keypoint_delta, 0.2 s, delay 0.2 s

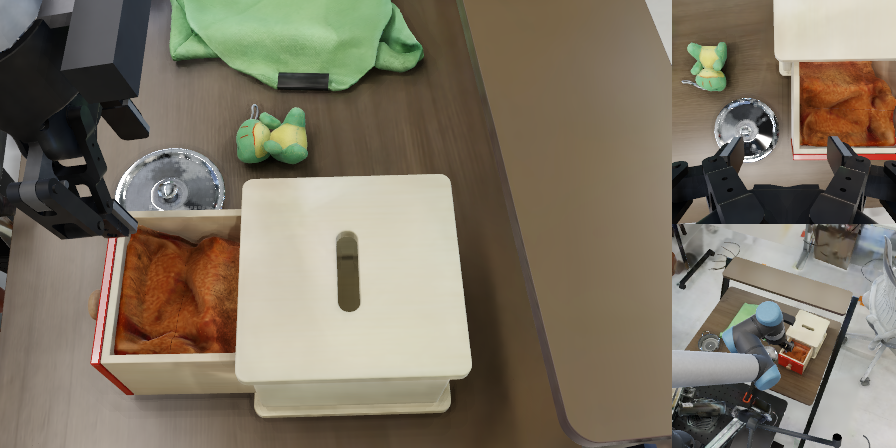R -145 404 245, 19 98 1, 2 1 -100, 68. Camera 541, 0 89 45, 100 0 0

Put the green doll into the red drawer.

R598514599459505502456504493
